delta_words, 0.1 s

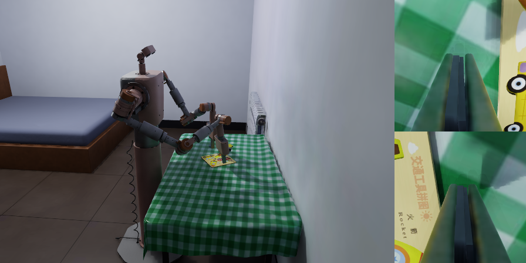R 171 822 1706, 15 99 2, 27 -2 -96, 0. L 107 813 1922, 1 100 -1, 32 -1 -95, 0. Camera 863, 0 34 94, 100 0 0

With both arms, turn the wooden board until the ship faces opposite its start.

R right 0 L right 1 down 2 near 4 ccw 1 open 1
